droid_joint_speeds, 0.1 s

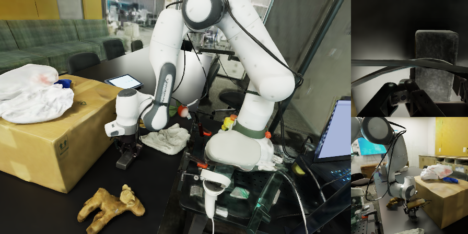R joints -1 47 10 -124 -38 170 -47, 479 122 21, 0 0 -100, -100 1 0, 51. Camera 185 661 647, 16 -84 -52, -95 -28 16

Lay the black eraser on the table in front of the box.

[0.01, 0.02, -0.01, 0.01, 0.00, 0.01, 0.00, 0.00]
